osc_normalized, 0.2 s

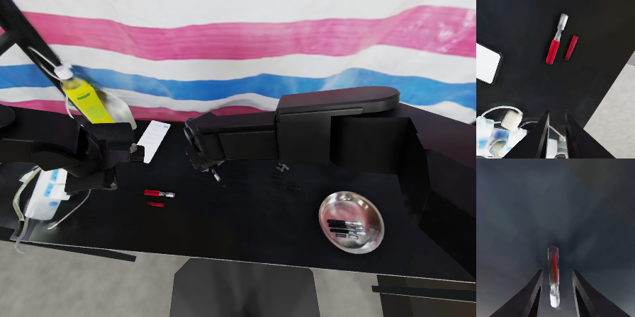R 506 97 17, 1 0 -100, 51 -86 0, 32. L 409 302 121, 0 0 -100, -97 -23 0, 17. Base. Camera 219 23 556, 50 0 -87, -1 -100 0

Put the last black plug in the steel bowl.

[-0.011, 0.006, -0.006, 0.002, 0.005, 0.003, 0.34, 0.000, 0.000, 0.000, 0.000, 0.000, 0.000, 0.66, 0.000, 0.000, 0.000]
